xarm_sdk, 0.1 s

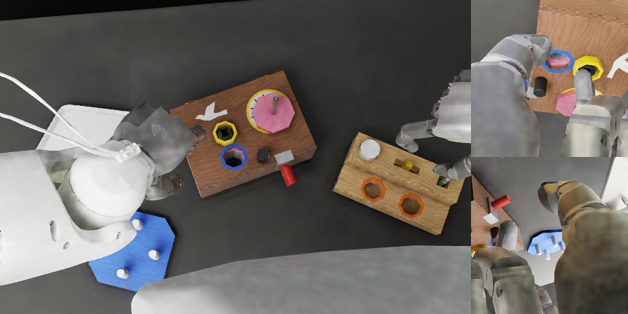R 364 -234 211, -10 13 -99, -77 -64 0, 32, tips -48 -77 196, -45 -114 195, -22 -77 97, -3 -81 91, 17 -86 82. L 403 95 156, 2 1 -100, 93 -37 2, 30, tips -43 82 195, -42 119 195, -17 81 98, 1 83 91, 21 85 83. Camera 196 38 899, 27 -3 -96, -10 -99 0
right.set_servo_cartesian([363.7, -234.4, 211.0, -179.9, 9.6, -50.1])
right.set_gripper_position(285)
right.move_thumb(-48.0, -77.1, 196.4)
right.move_index(-45.3, -114.2, 195.4)
right.move_middle(-22.0, -77.0, 96.6)
right.move_ring(-2.7, -80.8, 91.5)
right.move_little(17.0, -86.2, 82.5)
left.set_servo_cartesian([403.1, 95.1, 156.4, 178.9, -0.8, 68.0])
left.set_gripper_position(262)
left.move_thumb(-43.3, 82.3, 194.7)
left.move_index(-41.9, 119.4, 194.7)
left.move_middle(-17.5, 80.6, 98.1)
left.move_ring(1.0, 82.6, 91.3)
left.move_little(21.3, 84.9, 83.4)

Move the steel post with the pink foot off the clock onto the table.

right.set_servo_cartesian([363.9, -234.7, 210.9, -179.9, 9.6, -50.1])
right.set_gripper_position(305)
right.move_thumb(-47.9, -77.5, 196.3)
right.move_index(-45.1, -113.8, 195.3)
left.set_servo_cartesian([434.2, 39.2, 157.2, 179.6, -0.5, 66.6])
left.set_gripper_position(284)
left.move_thumb(-43.2, 82.5, 194.6)
left.move_index(-41.9, 119.2, 194.6)
